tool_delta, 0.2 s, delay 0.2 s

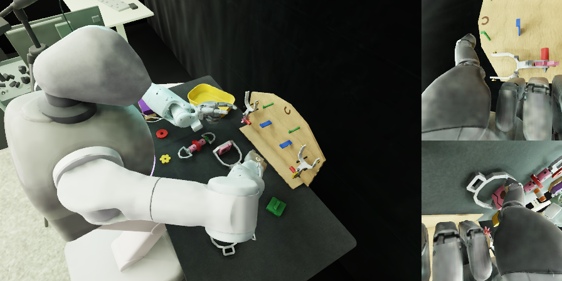R 131 861 567, -23 91 35, -85 0 -53, 95, tips -63 -44 200, -65 -157 197, -27 -79 96, -7 -82 91, 12 -87 82. L 83 759 772, 87 -5 -50, 45 52 73, 96, tips -64 42 195, -67 156 194, -26 79 97, -7 82 92, 11 86 82. Camera 926, 0 78 63, 100 0 0

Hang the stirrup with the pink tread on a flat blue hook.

R500499515500500499465t508481502i510523504
